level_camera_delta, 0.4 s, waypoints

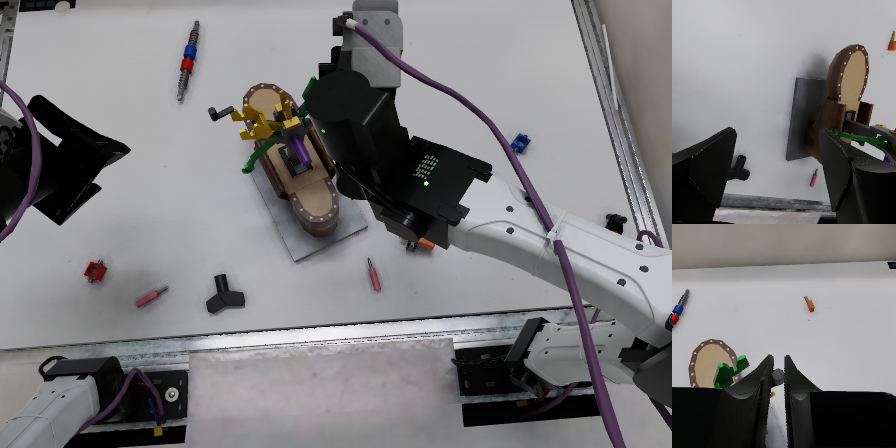R 16 518 381, -3 20 98, 100 2 3, 9. L -308 581 285, 7 71 70, 69 -54 48, 71. Camera 804, -1 94 33, 100 1 0

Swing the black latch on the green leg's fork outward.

R500496497500500500521 L500500500500500500501
